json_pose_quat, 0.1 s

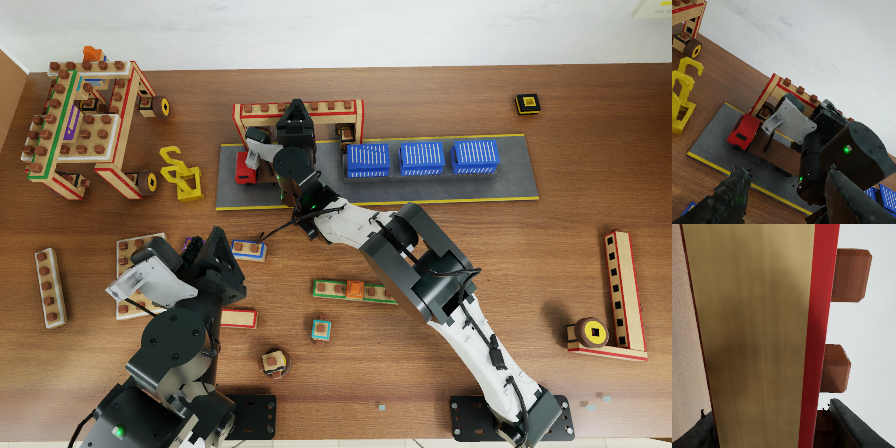R 548 119 128, 100 3 -1, 1 1 100, 43. L 236 218 268, 97 8 -23, 19 -85 49, 38. Camera 60 36 785, 36 1 -93, 0 -100 -1
{"right": {"position": [0.548, 0.119, 0.128], "rotation": [0.492, 0.491, 0.513, 0.504], "gripper": 0.043}, "left": {"position": [0.236, 0.218, 0.268], "rotation": [0.139, 0.749, 0.237, 0.603], "gripper": 0.038}}

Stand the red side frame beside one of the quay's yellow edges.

{"right": {"position": [0.545, 0.120, 0.127], "rotation": [0.491, 0.489, 0.514, 0.506], "gripper": 0.000}}
